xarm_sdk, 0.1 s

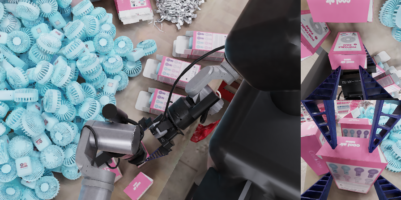R 250 141 75, 34 87 -35, 93 -36 0, 78. L 249 138 154, -8 -15 -99, 86 -50 0, 42. Camera 129 268 1113, 16 -27 -95, -86 -51 0
right.set_servo_cartesian([250.1, 141.2, 75.2, 179.3, -69.8, 69.4])
right.set_gripper_position(644)
left.set_servo_cartesian([249.2, 138.5, 154.1, 179.9, 9.8, 59.7])
left.set_gripper_position(346)

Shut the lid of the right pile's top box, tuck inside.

right.set_servo_cartesian([249.9, 141.2, 75.3, 179.4, -69.8, 69.3])
right.set_gripper_position(847)
left.set_servo_cartesian([245.8, 137.5, 161.7, 180.0, 9.9, 59.2])
left.set_gripper_position(675)
